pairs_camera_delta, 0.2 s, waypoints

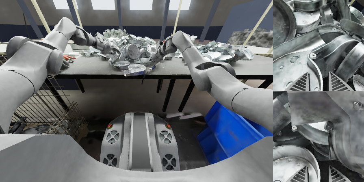R 151 -305 848, -19 -5 98, 98 3 19, 31. L -172 -356 782, 50 -9 86, 81 -32 -50, 31. Base. Camera 276, 1 -81 -59

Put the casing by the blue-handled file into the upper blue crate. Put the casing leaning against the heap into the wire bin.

R: rotation rx=+0.0 ry=+0.0 rz=-0.1 grip=+1 | L: position x=+1 y=-1 z=-1 rotation rx=+0.1 ry=+0.0 rz=+0.0 grip=+1 | base forward=+0 left=+0 turn_left=+0.0
